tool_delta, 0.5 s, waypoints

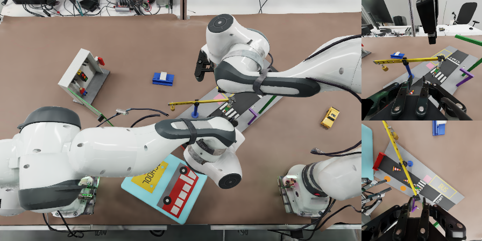R 179 790 434, 22 97 -2, 21 -3 98, 30. L 127 861 312, -4 62 78, 100 4 2, 30. Camera 1045, -1 94 34, 100 1 0

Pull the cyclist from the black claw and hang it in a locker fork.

R556468513496497475499 L500569526503515494501
